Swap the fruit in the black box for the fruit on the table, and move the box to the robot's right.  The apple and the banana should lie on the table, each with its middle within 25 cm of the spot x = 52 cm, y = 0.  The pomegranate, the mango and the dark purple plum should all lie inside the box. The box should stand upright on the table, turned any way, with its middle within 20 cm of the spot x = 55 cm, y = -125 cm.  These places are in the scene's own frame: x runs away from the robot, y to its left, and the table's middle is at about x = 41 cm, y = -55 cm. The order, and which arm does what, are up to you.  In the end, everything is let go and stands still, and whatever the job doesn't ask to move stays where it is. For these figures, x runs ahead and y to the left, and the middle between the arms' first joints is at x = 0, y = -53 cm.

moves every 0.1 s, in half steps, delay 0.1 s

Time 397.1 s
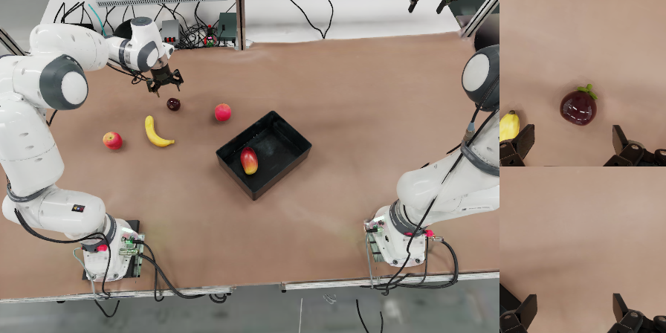C564 R644655467498600495600502498084e637603352 L411746463499600499592501540085e382620365

L502504503
hold
L500494500
L499494498
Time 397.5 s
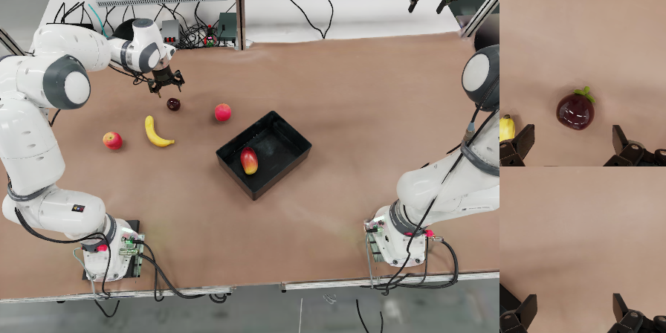C564 R644655467498600495600502498084e637603352 L411748464499600500592501539085e383621366

L498496497
L498498494
L498498494
L498498494
L498498494
L498498494
L498498494
L498498494
L498498494
L498498494
L498498494
L498498494
L498496497
L498496497
L499496498
L499496498
hold
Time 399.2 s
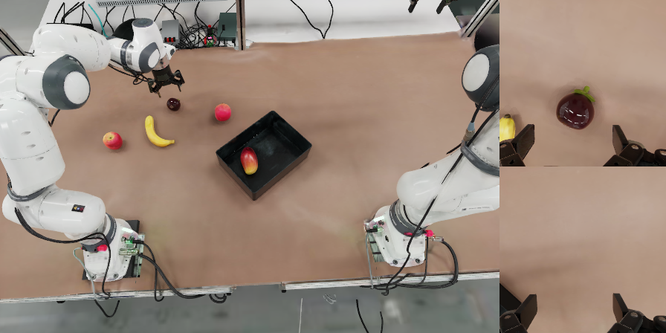C564 R644655467498600495600502498084e637603352 L411747464499600500592501539085e383621366

hold
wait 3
L499522503
L501542504
L502568506
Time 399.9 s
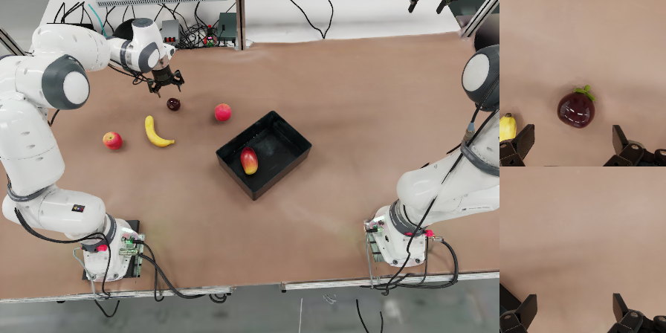C564 R644655467498600495600502498084e637603352 L411748463499600499592501539085e383621366

L503592515
L503598519
L503596522
L501580523
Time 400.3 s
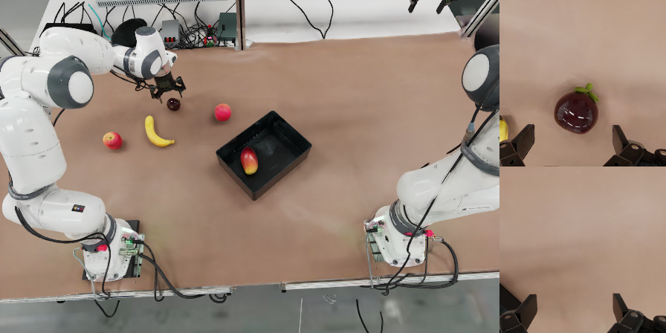C564 R644655467498600495600502498084e637603352 L411757462499600498592501539085e383624368

L501564526
L499548527
L499540530
L497528524
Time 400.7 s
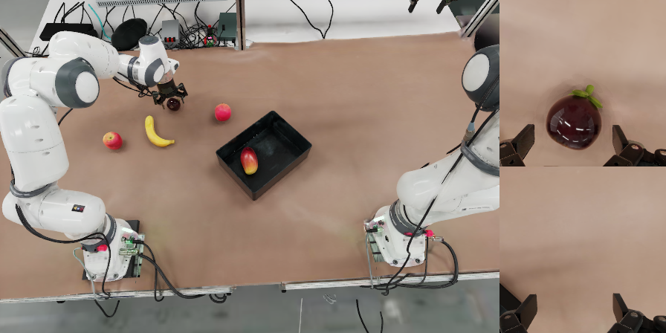C564 R644655467498600495600502498084e637603352 L412764461500600497592501538085e383627371

L496520519
L496516519
L496516519
L496516519
L496516519
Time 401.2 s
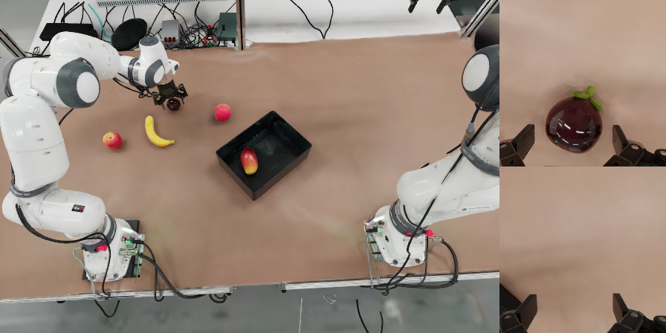C564 R644655467498600495600502498084e637603352 L411765461500600498592501538085e383628372

L498516516
L501514512
L504510509
L504504509
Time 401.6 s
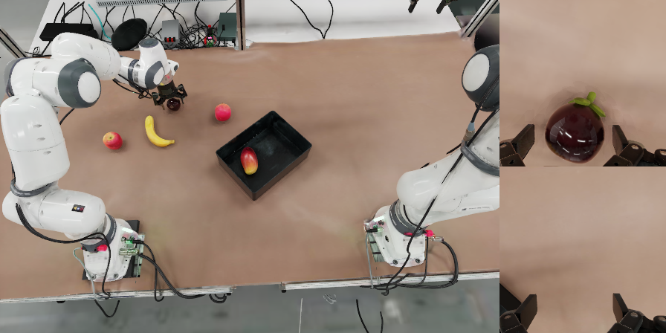C564 R644655467498600495600502498084e637603352 L411767462500600499592501539085e383629372

L504498507
L503496505
L503496501
hold
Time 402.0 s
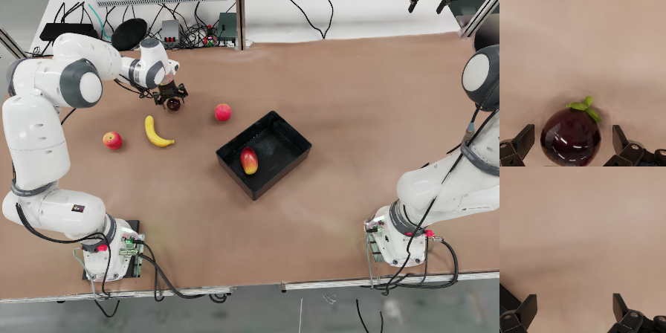C564 R644655467498600495600502498084e637603352 L411767464500600500592500539085e384630373

L499500496
L497500495
L497500495
L497500495
L499500496
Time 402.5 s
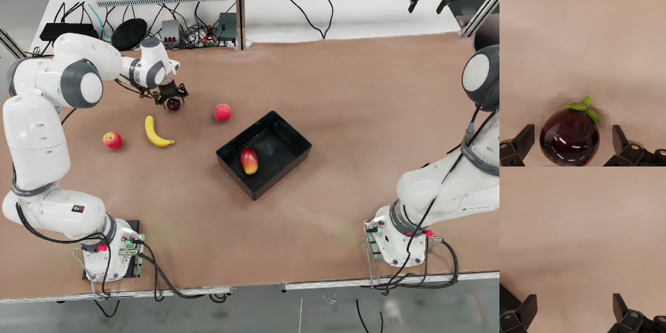C564 R644655467498600495600502498084e637603352 L411767464499600500592501539085e384630373

L499500496
hold
hold
hold
L502498499499500498460
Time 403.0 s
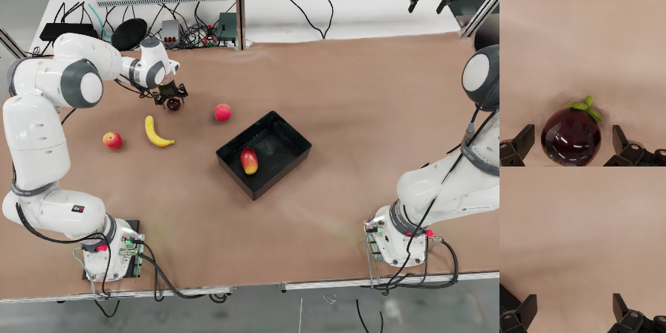C564 R644655467498600495600502498084e637603352 L411767463499600500592501539085e384630373

L502498499499500498460
L502498499499500498460
L502498499499500498460
L502498499499500498460
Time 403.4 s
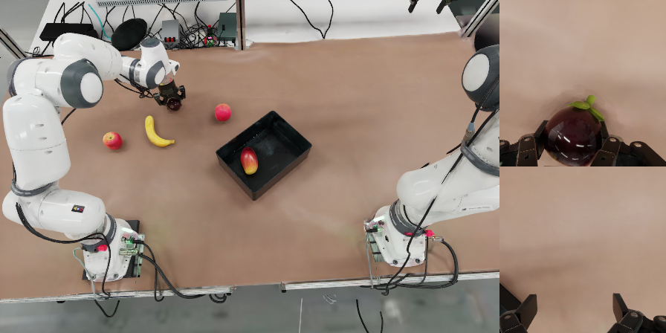C564 R644655467498600495600502498084e637603352 L411767463499600499592501539055e384630373

L502498499499500498460
L502498499499500498460
hold
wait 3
L502482496
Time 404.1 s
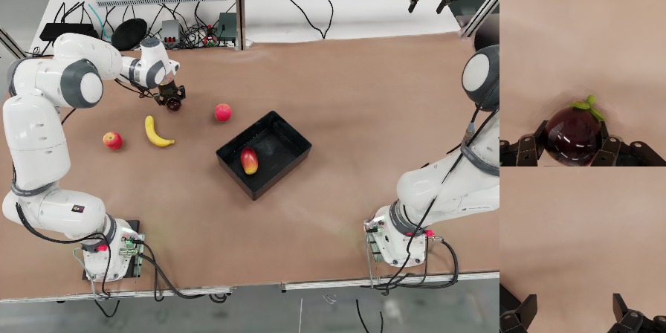C564 R644655467498600495600502498084e637603352 L411767463499600499592501539055e384630373

L502464492
L520430484
L536398475500502500490
L577386457500504500490
L611388439501506502490
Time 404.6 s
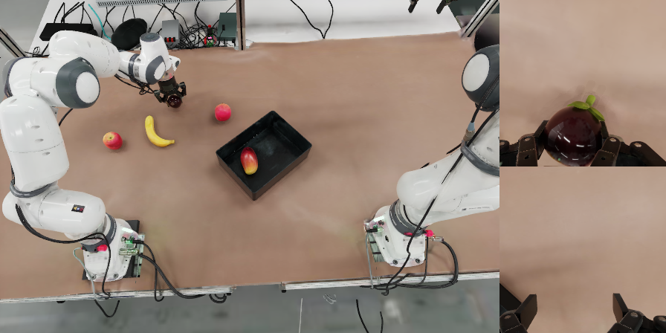C564 R644655467498600495600502498084e637603352 L414760463500600498592501538055e384627370

L639410420501506502490
L653434408
L654454403501506502490
L648466405501506502490
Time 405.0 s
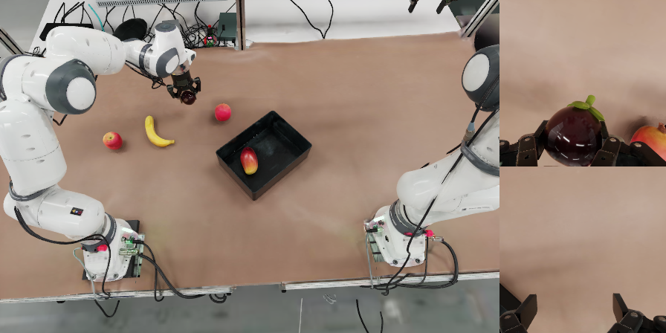C564 R644655467498600495600502498084e637603352 L436746454501600498594500534055e389620363

L643470408502506503490
L639470413502506503490
L640468417503506505490
L643464422505506504490
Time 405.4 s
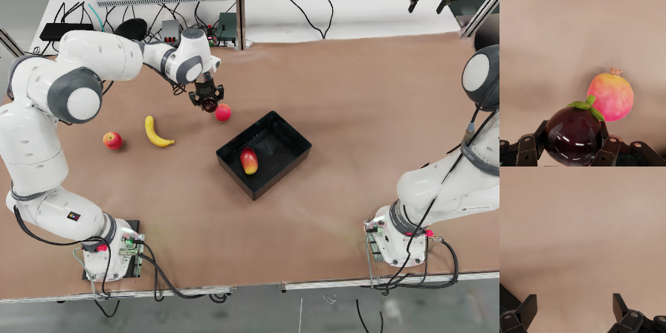C564 R644655467498600495600502498084e637603352 L461742440501600497595499530055e397618358

L645464428505508504490
L647466432506508506490
L649472435506508506490
L654480439506506506490
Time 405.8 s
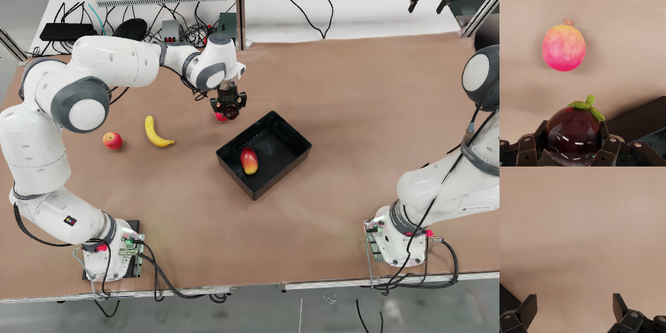C564 R644655467498600495600502498084e637603352 L484735426501600497597499525055e404619354

L659502443505506504490
L663520445505504504490
L645556457505504504490
L627584470505502504490
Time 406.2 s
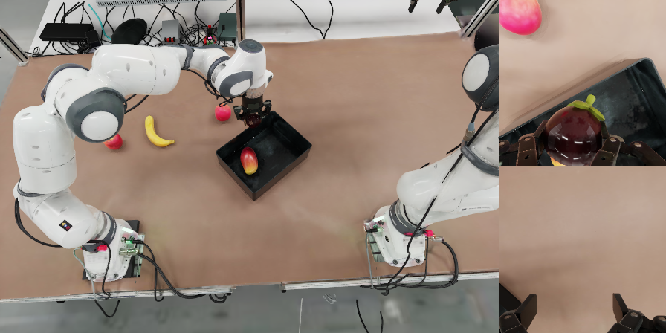C564 R644655467498600495600502498084e637603352 L507732413501600497598500521055e413623353

L589618493
L558638511504500502490
L535632522
L521618527507498500490
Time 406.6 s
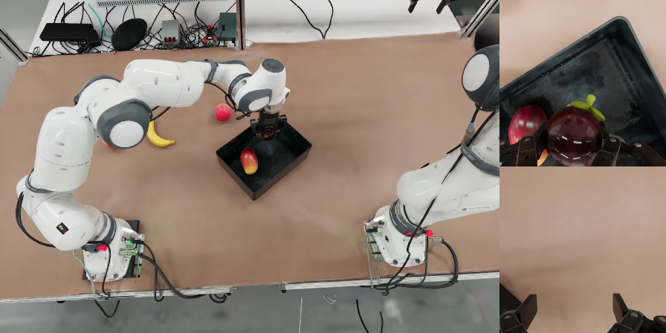C564 R644655467498600495600502498084e637603352 L520747408500600496598501520055e423634355

L515590526510500500490
L513568520510500500490
L513548515510500500490
L511540512510500500490
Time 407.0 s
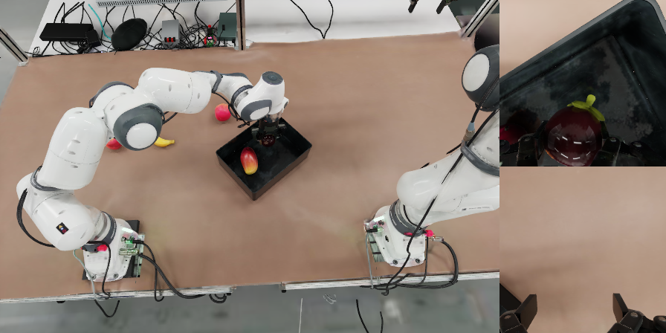C564 R644655467498600495600502498084e637603352 L520761409500600494598501520055e426643359

L507532510510500500490
L503530508511500502490
L504524509511500502490
L504520509511500502490
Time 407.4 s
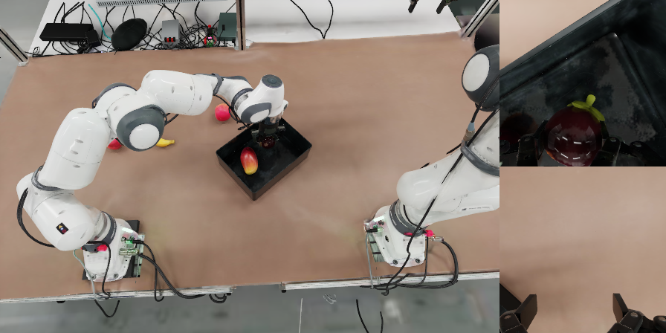C564 R644655467498600495600502498084e637603352 L520764409500600494598501521055e427644359

L504516509510500500490
L505514511510500500490
L505514511510500500490
L504514507508500502490
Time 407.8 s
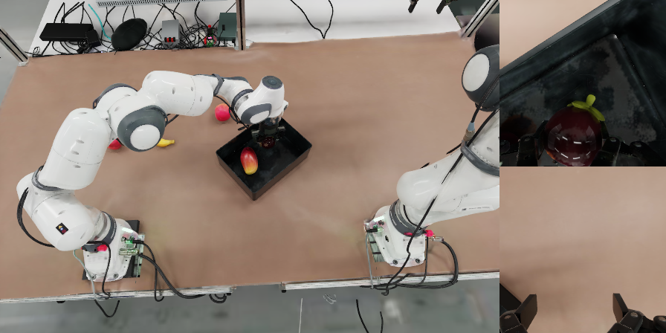C564 R644655467498600495600502498084e637603352 L520765410500600496598501520055e427645359

L501510502
L500504500
hold
hold
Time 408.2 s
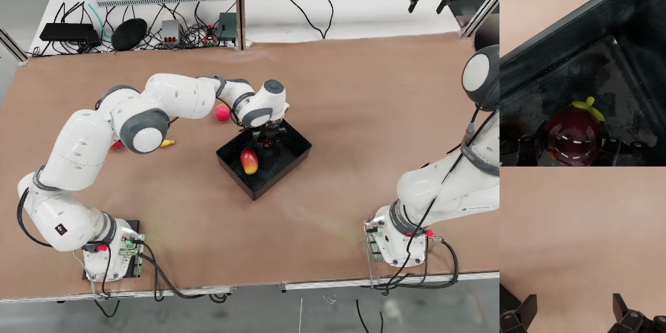C564 R644655467498600495600502498084e637603352 L521766410499600499598501520055e428645358

hold
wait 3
L497498499500500500524
L497498499500500500524
L497498499500500500524
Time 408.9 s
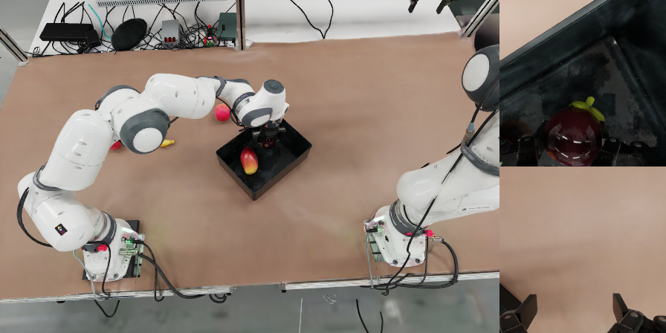C564 R644655467498600495600502498084e637603352 L521766410499600499598501520059e428645358

L497498499499500498517
L499498498499500498505
hold
hold
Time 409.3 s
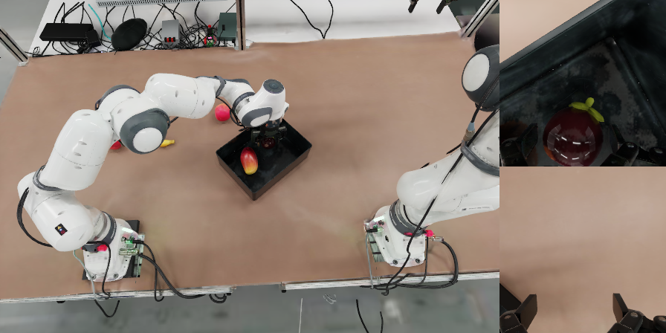C564 R644655467498600495600502498084e637603352 L521766411499600499598501521079e428645358

L499498496
L499498496
L499498496
L499496496
L499496496
L497478495
L494460494
L491420494
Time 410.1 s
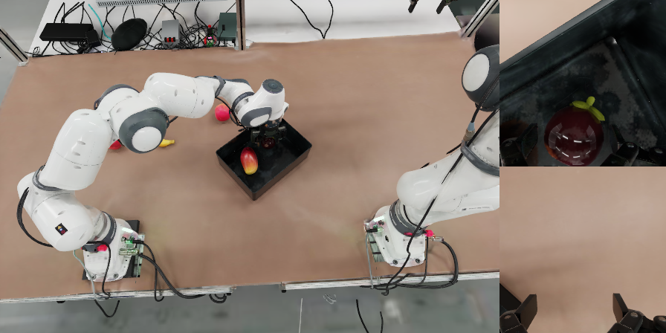C564 R644655467498600495600502498084e637603352 L521766410500600499598500521079e427644358

L488384493498504501500
L470364509499512503500
L452356523498522504500
L417382556497534502500
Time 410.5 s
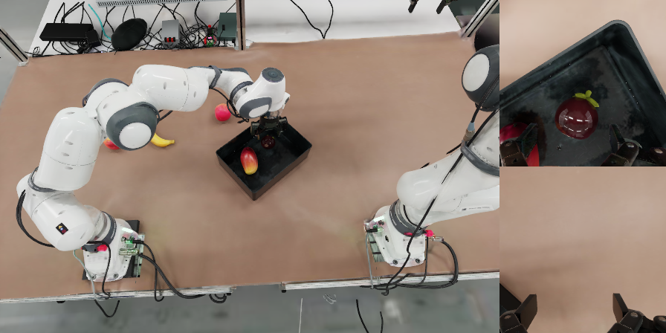C564 R644655467498600495600502498084e637603352 L520750412500600501598499518079e423637357

L390410580494544502500
L365450596494552502505
L354478601493556500505
L353496600493558500506
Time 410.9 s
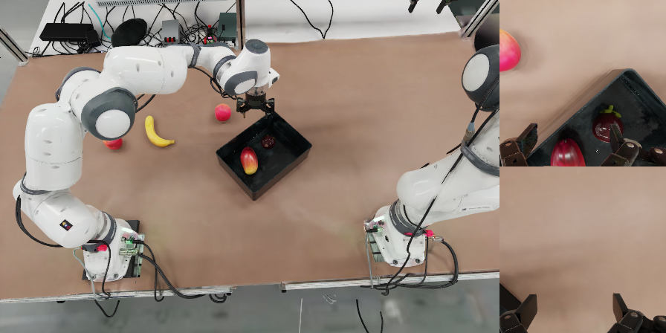C564 R644655467498600495600502498084e637603352 L504735426499600502600501495082e413628358

L359502598493558500500
L371502592494550499500
L384502588496544498500
L415514567498532497500
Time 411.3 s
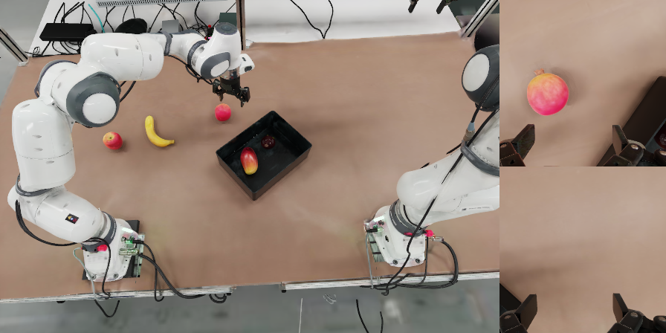C564 R644655467498600495600502498084e637603352 L480736442498600500595501468084e403625362

L444524550498522497500
L478538525499514498500
L501548509499508498500
L515542504
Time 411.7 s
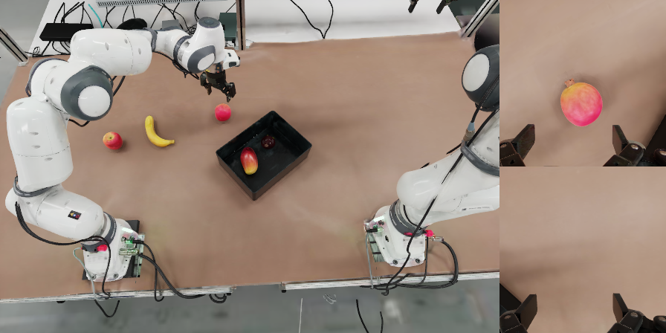C564 R644655467498600495600502498084e637603352 L468738449499600499591501458084e398625365

L514532507
L515520512
L515512514
L513510515
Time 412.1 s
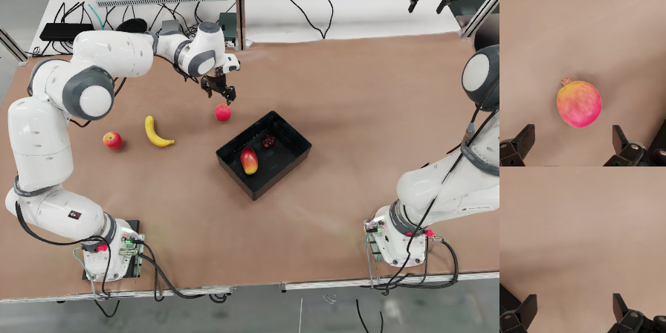C564 R644655467498600495600502498084e637603352 L469741448499600499591500458084e398626366

L513510515
L513510515
L512510514
L511508512
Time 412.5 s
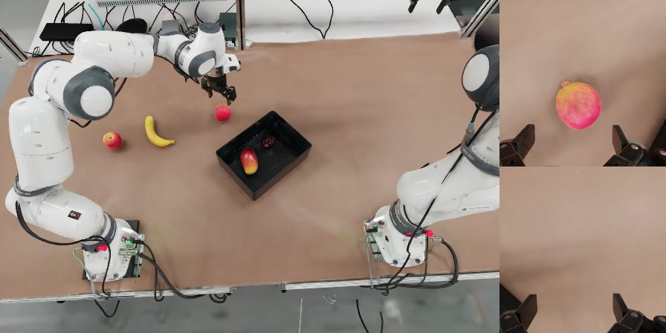C564 R644655467498600495600502498084e637603352 L469742449500600499590500457084e399627366

L506504508
L501500504
L497498502
L493496500
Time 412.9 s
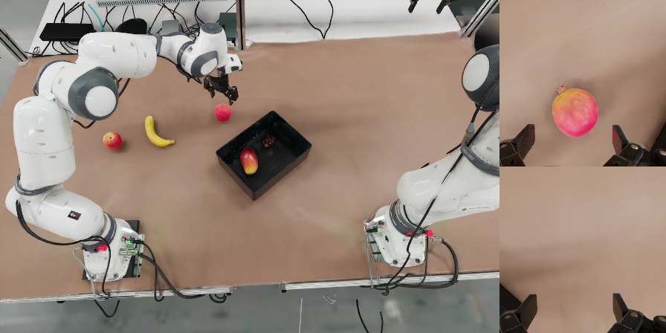C564 R644655467498600495600502498084e637603352 L471743450500600499590499456084e400629367

L493496497
L495496496
L497496495
L497496495
L497496495
L495496496
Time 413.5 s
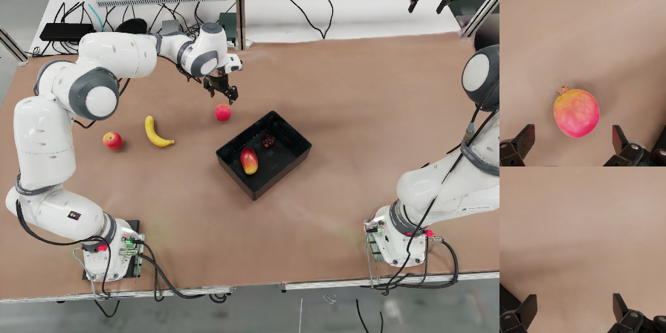C564 R644655467498600495600502498084e637603352 L471743450500600499590500456084e400629367

L496496498
L496496498
L498496497
L498496497
L498496497
L498496497
hold
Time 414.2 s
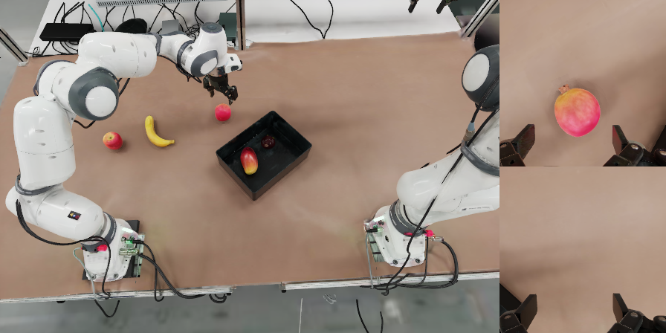C564 R644655467498600495600502498084e637603352 L470743450499600499590500456084e400629367

hold
L499502496
L499502496
L499502496
L499518496
L501534497
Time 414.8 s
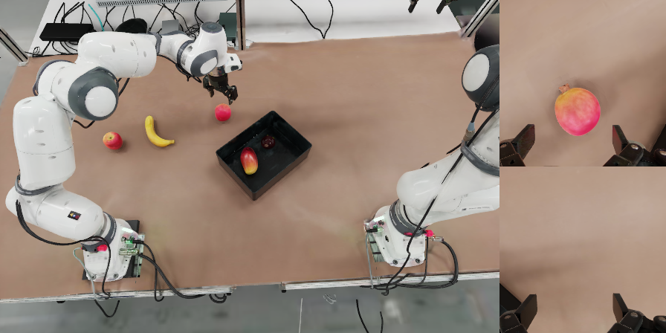C564 R644655467498600495600502498084e637603352 L470743450499600499590500456084e400628367

L503562501
L506584506
L512596511
L513602513
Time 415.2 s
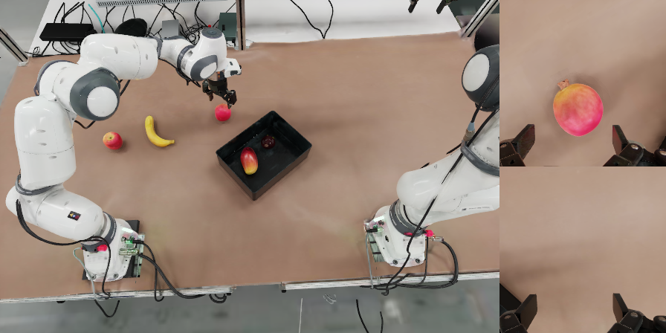C564 R644655467498600495600502498084e637603352 L469748448498600498590501456084e400630368

L516590516
L516578516
L517560518
L515550519505498497500
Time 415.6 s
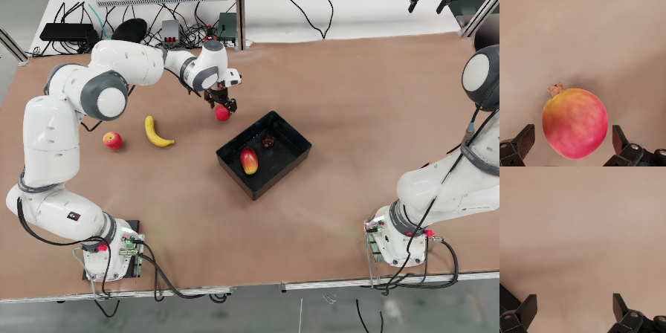C564 R644655467498600495600502498084e637603352 L469760447498600497589500455084e402634371

L516540520505498497500
L516536520505496497500
L512526514
L508518509
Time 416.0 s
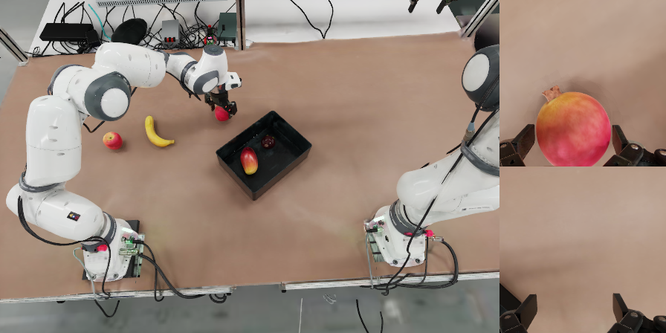C564 R644655467498600495600502498084e637603352 L469764448499600497589500455084e402636372

L508516509
L508514509
L508514509
L508514509
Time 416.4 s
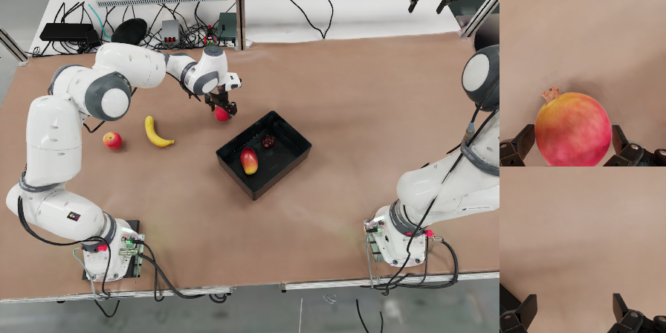C564 R644655467498600495600502498084e637603352 L469764448499600498589500455084e402637372

L508512509
L507512507
L506512506
L505510504
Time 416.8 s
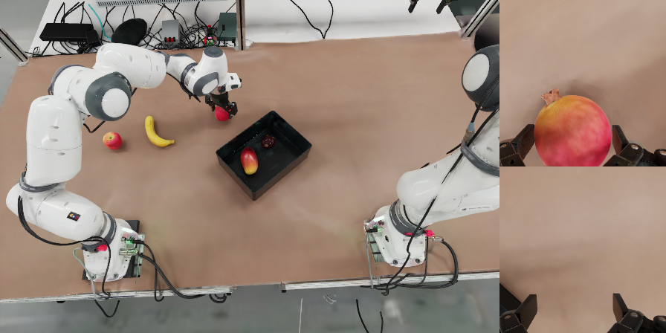C564 R644655467498600495600502498084e637603352 L469765448500600499590500456084e402637372

L505506504
L505502504
L503498505
L503496505
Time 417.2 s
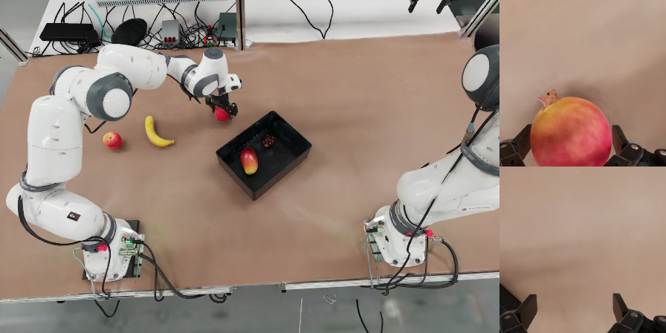C564 R644655467498600495600502498084e637603352 L469766448500600499590500457084e403638373

L503496505
L502498503
hold
hold
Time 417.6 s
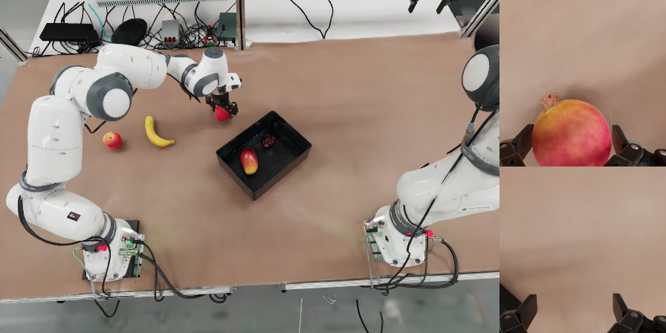C564 R644655467498600495600502498084e637603352 L470766449500600500590500457084e403638373

hold
hold
hold
hold
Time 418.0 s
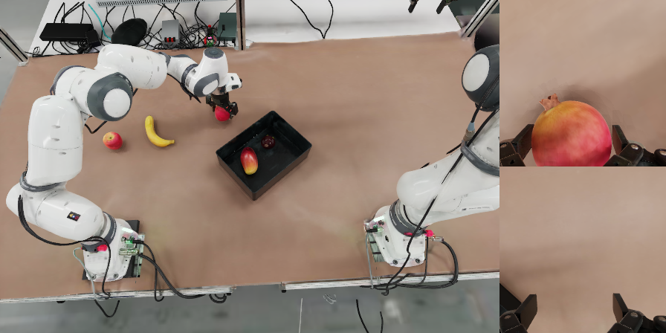C564 R644655467498600495600502498084e637603352 L470766449500600500590500457084e403638373

hold
hold
hold
hold
L499500498500502500460
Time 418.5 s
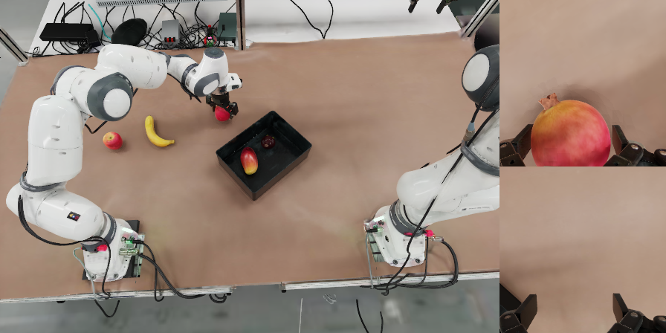C564 R644655467498600495600502498084e637603352 L470766449500600499590500457084e403638373

L499500498500502500460
L499500498500500500460
L499500498500500500460
L499500498500500500460
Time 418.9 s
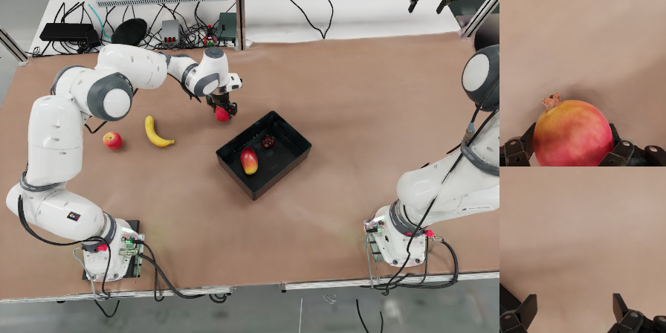C564 R644655467498600495600502498084e637603352 L470766449500600500590500457074e403638373

L499500498500500500460
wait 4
L497482495
L494464492
L493422490
L492380488
L501348477500490500490
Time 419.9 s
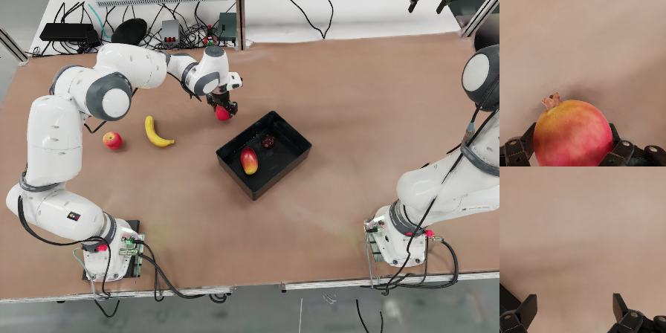C564 R644655467498600495600502498084e637603352 L470763449500600500590500456074e402636372

L511332466500480500490
L546352433497464499490
L575380403497454499490
L602422373497442499490
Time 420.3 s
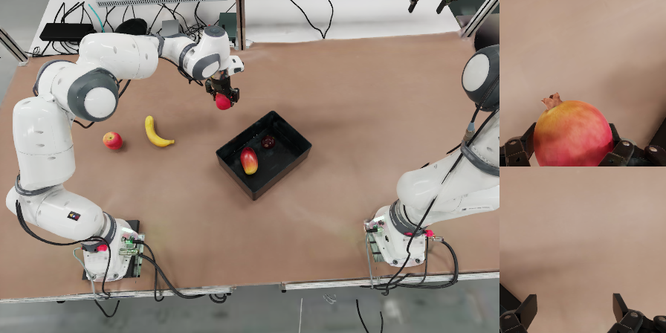C564 R644655467498600495600502498084e637603352 L474741446499600500594501466074e401627365

L615452357497436499490
L620474349497430499490
L615484352497426499490
L609488358499422498490
